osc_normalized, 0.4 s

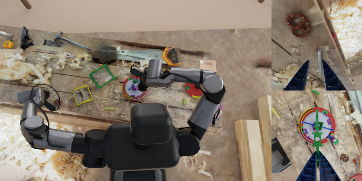R 353 -41 216, 14 15 -98, 82 -57 3, 5. L 333 653 59, 17 20 -96, -78 63 -1, 29. Camera -14 33 1271, 30 -2 -95, -5 -100 1

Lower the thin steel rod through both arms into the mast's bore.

[0.071, 0.131, -0.030, 0.065, -0.027, -0.313, 1.00, 0.000, 0.000, 0.000, 0.000, 0.000, 0.000, 0.41]
